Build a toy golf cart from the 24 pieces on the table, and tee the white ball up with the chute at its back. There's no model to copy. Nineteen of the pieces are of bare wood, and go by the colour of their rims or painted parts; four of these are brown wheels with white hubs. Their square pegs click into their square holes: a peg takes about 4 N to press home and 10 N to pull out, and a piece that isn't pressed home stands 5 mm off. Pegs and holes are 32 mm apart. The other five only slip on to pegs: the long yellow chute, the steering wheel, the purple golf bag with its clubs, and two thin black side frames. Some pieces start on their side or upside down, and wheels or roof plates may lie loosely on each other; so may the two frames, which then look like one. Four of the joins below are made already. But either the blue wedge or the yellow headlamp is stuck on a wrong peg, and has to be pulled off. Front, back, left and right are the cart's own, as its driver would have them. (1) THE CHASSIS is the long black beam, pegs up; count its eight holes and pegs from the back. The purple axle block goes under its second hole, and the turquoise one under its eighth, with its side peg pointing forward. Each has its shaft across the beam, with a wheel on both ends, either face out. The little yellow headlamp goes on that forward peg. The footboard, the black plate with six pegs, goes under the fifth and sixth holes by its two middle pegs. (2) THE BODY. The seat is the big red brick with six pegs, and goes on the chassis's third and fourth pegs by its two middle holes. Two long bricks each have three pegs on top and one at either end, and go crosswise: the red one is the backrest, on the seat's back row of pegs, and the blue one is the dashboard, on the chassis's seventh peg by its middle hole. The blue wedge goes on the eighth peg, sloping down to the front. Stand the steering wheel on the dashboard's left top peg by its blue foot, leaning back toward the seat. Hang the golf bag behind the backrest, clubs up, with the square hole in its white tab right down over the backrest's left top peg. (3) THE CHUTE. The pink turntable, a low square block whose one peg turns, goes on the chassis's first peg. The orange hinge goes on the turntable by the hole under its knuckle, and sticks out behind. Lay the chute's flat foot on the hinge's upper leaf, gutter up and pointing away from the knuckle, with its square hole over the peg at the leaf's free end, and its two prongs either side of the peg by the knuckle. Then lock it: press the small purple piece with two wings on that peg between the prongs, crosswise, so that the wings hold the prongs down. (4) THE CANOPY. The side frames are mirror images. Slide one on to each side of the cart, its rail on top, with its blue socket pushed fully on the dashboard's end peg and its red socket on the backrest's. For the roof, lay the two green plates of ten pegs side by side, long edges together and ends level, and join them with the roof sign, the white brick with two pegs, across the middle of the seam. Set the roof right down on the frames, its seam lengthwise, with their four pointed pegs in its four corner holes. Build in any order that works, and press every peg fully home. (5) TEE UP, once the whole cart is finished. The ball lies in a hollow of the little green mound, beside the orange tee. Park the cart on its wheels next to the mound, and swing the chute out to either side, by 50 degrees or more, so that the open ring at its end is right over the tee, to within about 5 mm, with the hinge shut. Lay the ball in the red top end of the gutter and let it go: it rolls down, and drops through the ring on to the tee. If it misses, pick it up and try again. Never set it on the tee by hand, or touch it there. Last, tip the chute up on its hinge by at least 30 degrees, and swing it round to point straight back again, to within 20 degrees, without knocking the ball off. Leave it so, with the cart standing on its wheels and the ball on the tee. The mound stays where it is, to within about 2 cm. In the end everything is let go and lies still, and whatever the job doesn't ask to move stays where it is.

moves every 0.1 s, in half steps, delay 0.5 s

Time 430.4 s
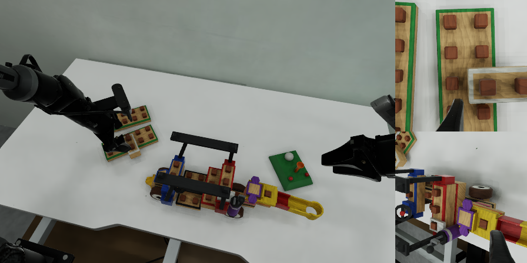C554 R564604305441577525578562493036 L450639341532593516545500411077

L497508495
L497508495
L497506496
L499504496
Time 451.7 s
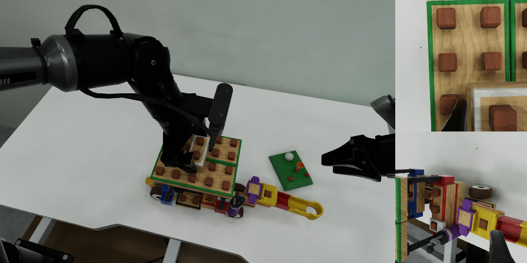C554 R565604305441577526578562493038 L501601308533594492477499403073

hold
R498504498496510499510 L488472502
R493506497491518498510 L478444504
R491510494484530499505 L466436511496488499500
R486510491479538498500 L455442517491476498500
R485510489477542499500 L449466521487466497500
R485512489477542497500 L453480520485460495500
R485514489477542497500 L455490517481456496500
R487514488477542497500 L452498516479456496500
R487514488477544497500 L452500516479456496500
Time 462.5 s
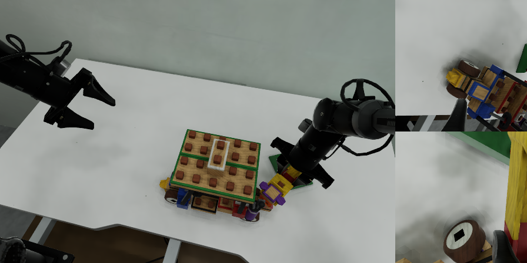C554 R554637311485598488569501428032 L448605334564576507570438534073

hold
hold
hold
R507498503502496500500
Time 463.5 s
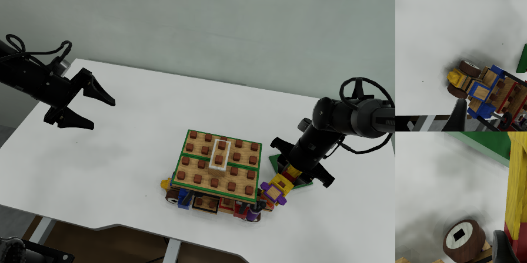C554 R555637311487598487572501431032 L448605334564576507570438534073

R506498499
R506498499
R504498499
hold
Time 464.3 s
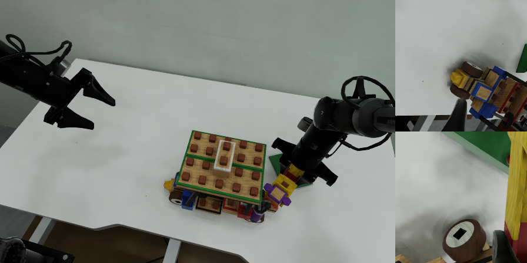C554 R556637311488598487575500434032 L448605334564576507570438534073

R502498498502512500500
R502500498502510500500
R498500498500508500500
hold
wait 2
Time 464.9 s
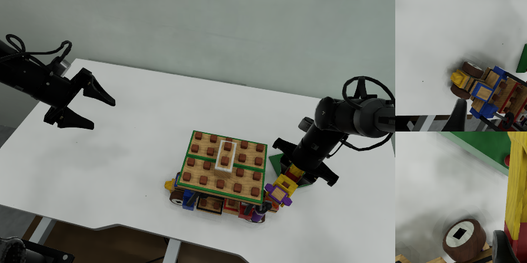C554 R557637311488599488574500433032 L448605334564576507570438534073

hold
hold
hold
hold
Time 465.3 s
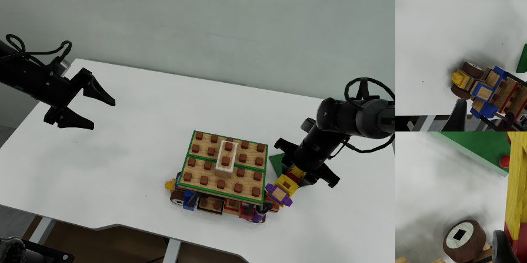C554 R557637310488599488572500431032 L448605334564576507570438534073

hold
R492500502
R486500503
R484500503500504502500
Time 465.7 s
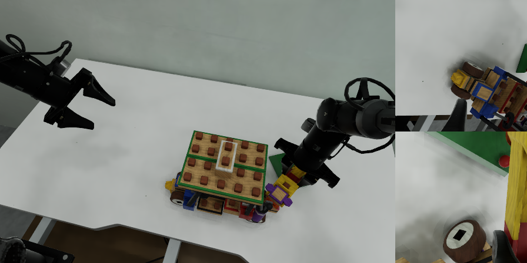C554 R557637310488599488572500430032 L448605334564576507570438534073

R486500503
R491500504
R492500502
R492500502
R492500502
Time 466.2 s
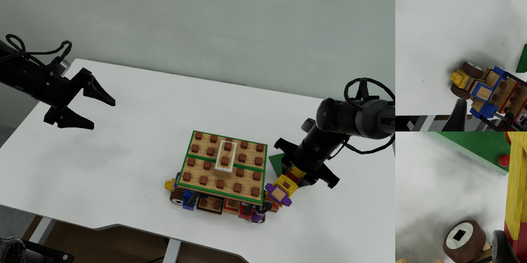C554 R557637310488599488571500430032 L448605334564576507570438534073

R494500501
R494500501
R496500501
hold
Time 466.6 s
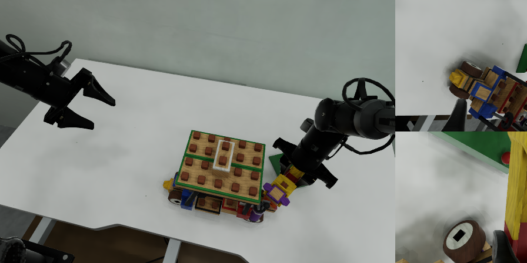C554 R556637310488599488570500429032 L448605334564576507570438534073

hold
hold
hold
R500500502500498500514
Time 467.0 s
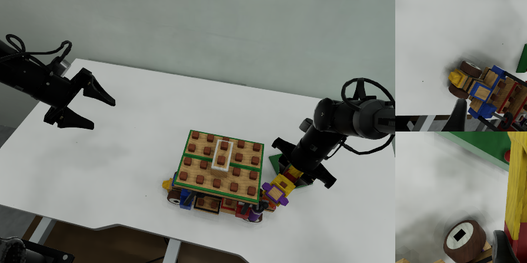C554 R555637310488599488570500429032 L448605334564576507570438534073

R500500502500500500510
hold
hold
hold
hold
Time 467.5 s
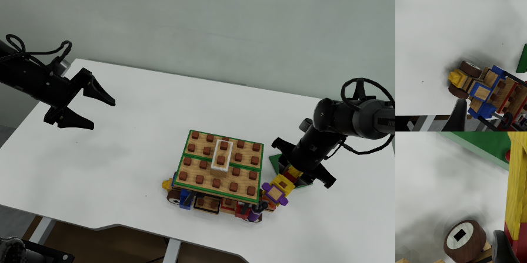C554 R555637310487599488570501429036 L448605334564576507570438534073

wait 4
R504484501500498500505
R505468503500498500505
R509448502498500500500
R513434502496500499500
R512450498
R511472496
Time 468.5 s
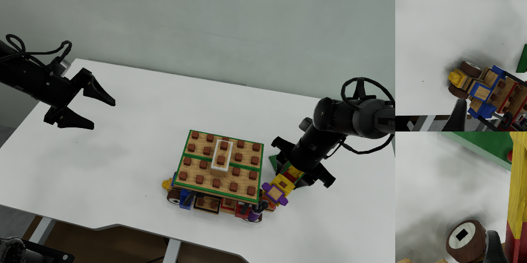C554 R555636311487599489570501429045 L448605334564576507570438534073

R509490494
R509494496
R509494496
R507496496
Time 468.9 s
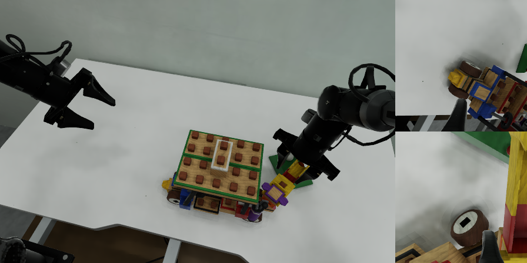C554 R555628312487598488571501429046 L448605334564576507570438534073

R504498499
hold
hold
hold
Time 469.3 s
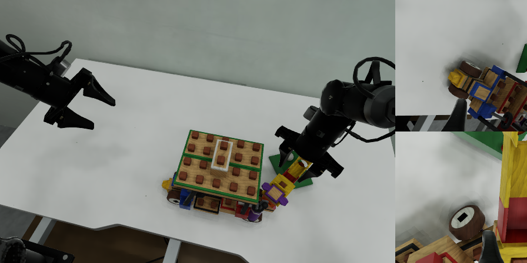C554 R555627312487598487571500429046 L448605334564576507570438534073

R498514498
R495528497502498500500
R495536497
R495540497
R493536495
R493532495
R493530495
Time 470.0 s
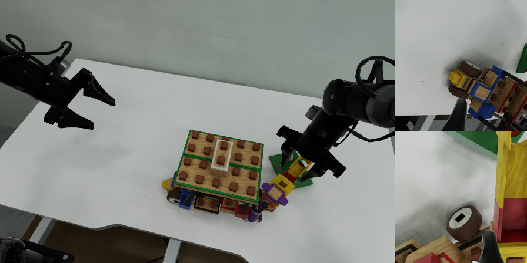C554 R556627311487598487571500429046 L448605334564576507570438534073

R491530496
R491532494
R491528494
R491520494
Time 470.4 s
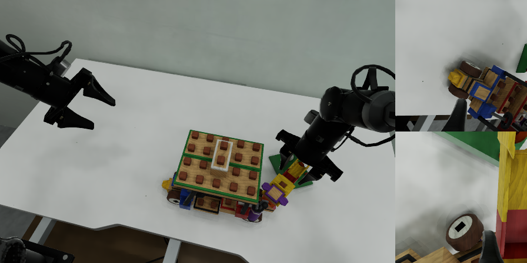C554 R556631312488599488570500429046 L448605334564576507570438534073

R491514496
R491514496
R491514494
R491512494
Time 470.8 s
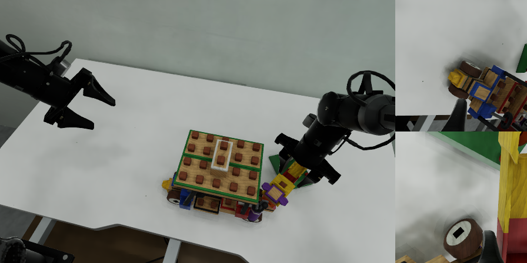C554 R557634311489599488570500429046 L448605334564576507570438534073

R491510496
R494506499
R496504499
R498500500
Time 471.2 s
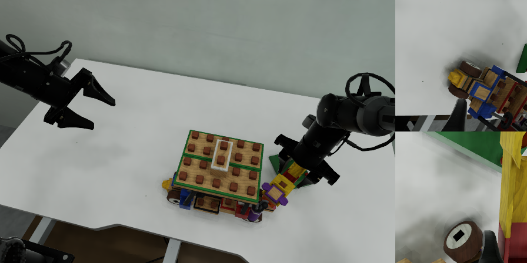C554 R557635311489599488570499429046 L448605334564576507570438534073

hold
hold
R500500500500500500494
R500500500500500500494
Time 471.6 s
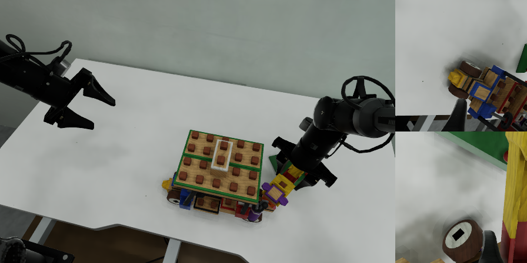C554 R555636311488598487571500429046 L448605334564576507570438534073

R500500500500500500488
R500500500500500500488
R500500500500500500488
R500500500500500500488
R500500500500500500494
